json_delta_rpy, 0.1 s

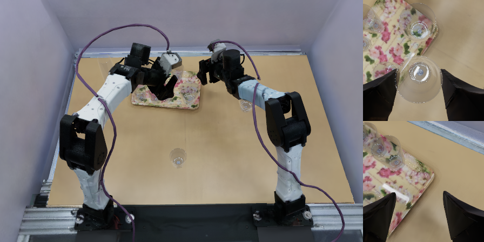R 561 -70 117, 77 50 -40, 52 -85 -7, 71. L 432 85 182, 38 -65 -66, -87 -50 -1, 62. Camera -160 36 972, 49 0 -87, -2 -100 -1

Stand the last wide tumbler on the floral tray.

{"right": {"position": {"x": -3.5, "y": -10.2, "z": 1.6}, "rotation": {"roll": 0.0, "pitch": 0.3, "yaw": -1.1}, "grip": 0.62}, "left": {"position": {"x": 4.1, "y": -0.7, "z": 0.2}, "rotation": {"roll": 0.0, "pitch": 0.0, "yaw": -0.7}, "grip": 0.66}}
